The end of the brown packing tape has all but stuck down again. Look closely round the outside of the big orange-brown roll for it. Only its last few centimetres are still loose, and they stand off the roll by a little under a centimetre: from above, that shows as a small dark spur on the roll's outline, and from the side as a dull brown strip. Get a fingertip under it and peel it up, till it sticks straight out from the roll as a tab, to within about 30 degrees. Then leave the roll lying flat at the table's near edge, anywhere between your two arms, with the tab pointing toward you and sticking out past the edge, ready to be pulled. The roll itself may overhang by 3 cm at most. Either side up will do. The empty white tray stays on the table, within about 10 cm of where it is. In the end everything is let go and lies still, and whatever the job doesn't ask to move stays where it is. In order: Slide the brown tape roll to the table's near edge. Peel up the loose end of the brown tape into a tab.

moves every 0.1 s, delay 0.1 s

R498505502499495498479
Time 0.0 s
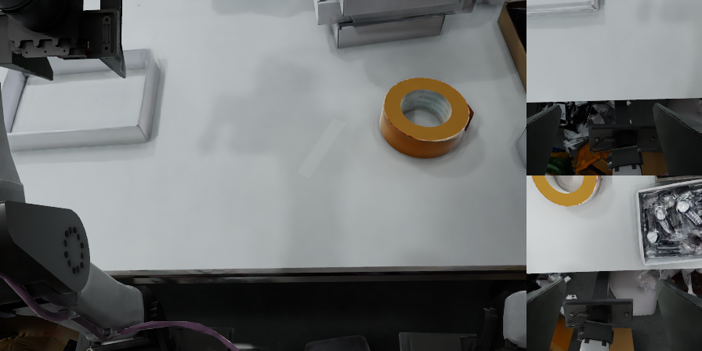C559 R573605349503590543600500494087 L433605355501590543600501497087

R497511504497490495479
R495519508496484492488
R493525511496480490500
R492531512495478489500
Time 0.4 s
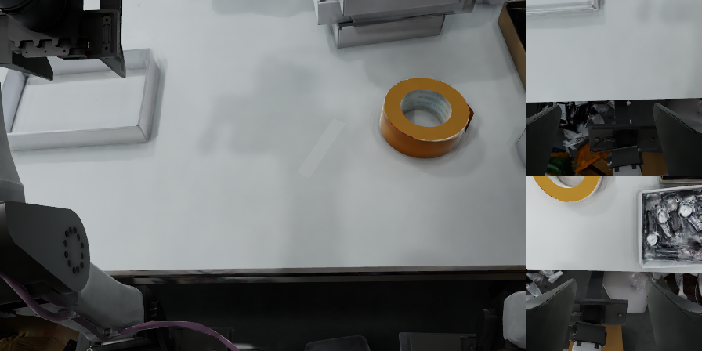C559 R571610351501592540600497504067 L433605355501590543600501497087

R492534512494477488500
R492533512494476488500
R493533513494475488500
R493533513494475489500
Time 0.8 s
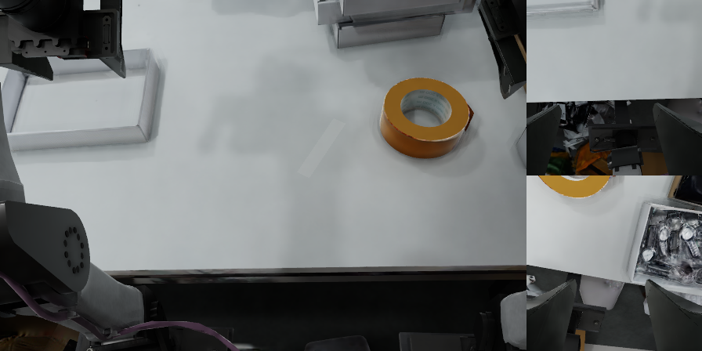C559 R567621355501594534595489528067 L433605355501590543600501497087

R493532513494475489500
R493531512495475490500
R494530512495475490500
R494528511495474490500
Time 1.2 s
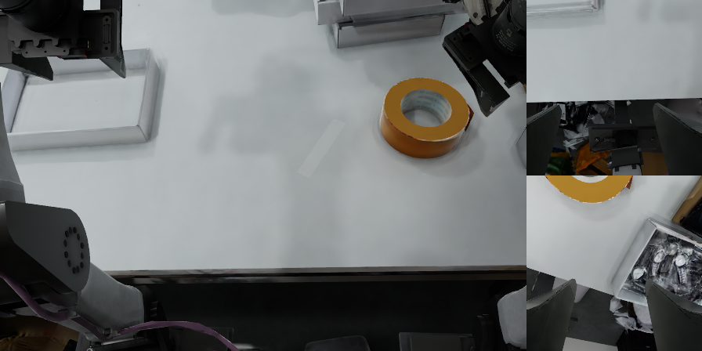C559 R564633358501596529584483551067 L433605355501590543600501497087

R494527511494474491500
R494525511494473491500
R494524511495473492500
R494523511495473492500
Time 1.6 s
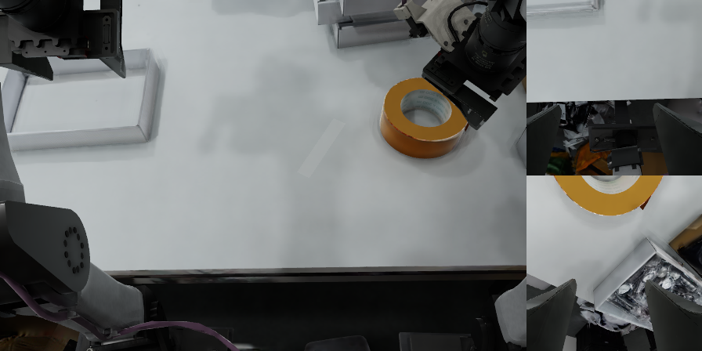C559 R561642361502597523567482572067 L433605355501590543600501497087

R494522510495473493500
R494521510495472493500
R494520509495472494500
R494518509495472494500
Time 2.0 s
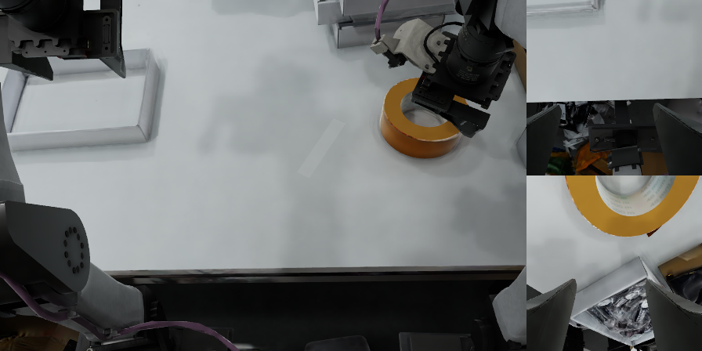C559 R559650363501598517545484588067 L433605355501590543600501497087

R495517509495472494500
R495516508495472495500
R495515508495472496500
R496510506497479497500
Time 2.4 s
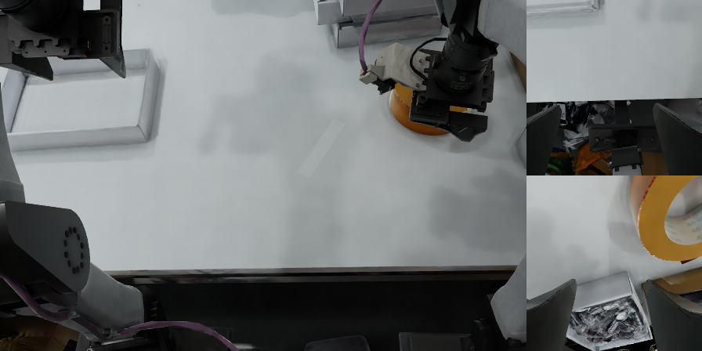C559 R558655365502599512520488597067 L433605355501590543600501497087

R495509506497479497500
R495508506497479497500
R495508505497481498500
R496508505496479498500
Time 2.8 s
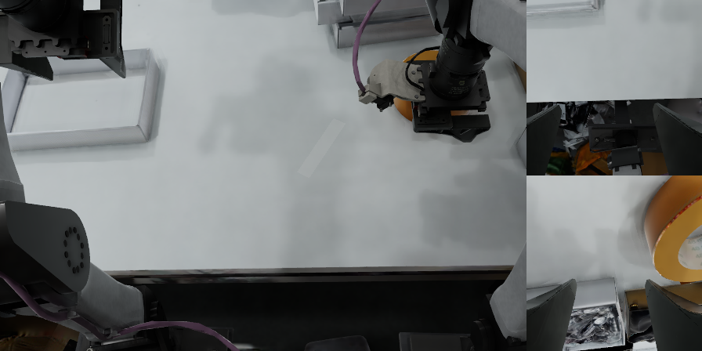C559 R558658366502600508500492600067 L433605355501590543600501497087

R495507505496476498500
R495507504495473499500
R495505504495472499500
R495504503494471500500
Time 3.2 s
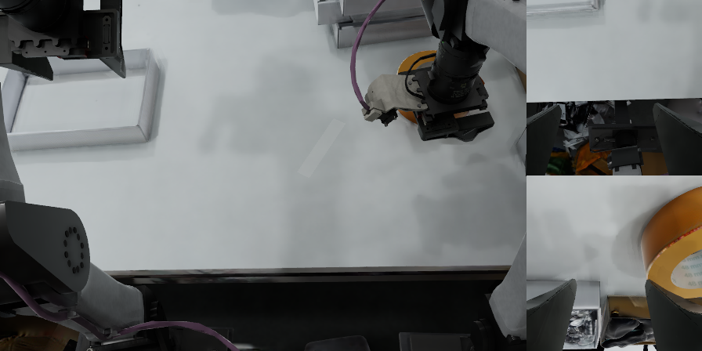C559 R558660367502600505479496598067 L433605355501590543600501497087

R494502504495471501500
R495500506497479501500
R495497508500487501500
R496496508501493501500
